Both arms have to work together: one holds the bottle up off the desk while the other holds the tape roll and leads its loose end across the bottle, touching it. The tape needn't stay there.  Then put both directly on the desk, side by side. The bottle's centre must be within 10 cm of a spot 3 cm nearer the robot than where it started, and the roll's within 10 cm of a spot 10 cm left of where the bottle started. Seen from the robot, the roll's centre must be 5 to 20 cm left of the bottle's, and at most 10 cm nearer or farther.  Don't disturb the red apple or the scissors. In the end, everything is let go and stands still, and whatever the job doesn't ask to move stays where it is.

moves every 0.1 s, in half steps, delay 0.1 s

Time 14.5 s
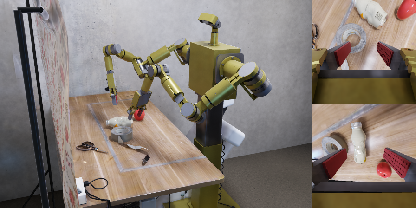C519 R435674740515596477500524597079e469619811 L467676689469589534574500567061e540635611

R500500500500500500505
R500500500500500500505
R500500500500500500505
R500500500500500500505
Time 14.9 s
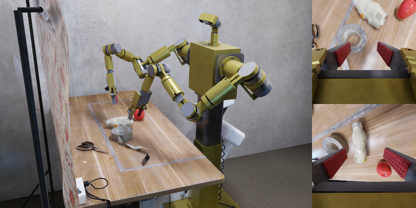C519 R435674740514596477500524597079e469620811 L467676689469589534574500567061e540635611

R500500500500500500505
R500500500500500500505
R500500500500500500505
R500500500500500500505
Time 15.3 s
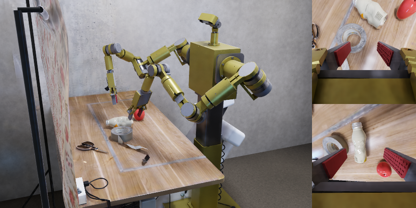C519 R435674740514596477500524597079e469620811 L467676689469589534574500567061e540635611

R500500500500500500505
R500500500500500500505
R500500500500500500505
R500500500500500500505
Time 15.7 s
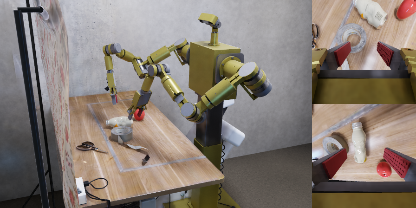C519 R435674740514596477500524597079e469620811 L467676689469589534574500567061e540635611

R500500500500500500505
R500500500500500500505
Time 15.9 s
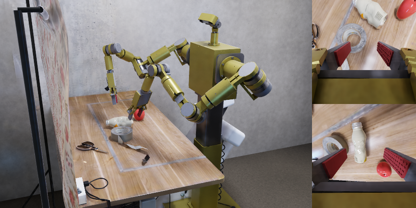C519 R435674740514596477500524597079e469620811 L467676689469589534574500567061e540635611

done
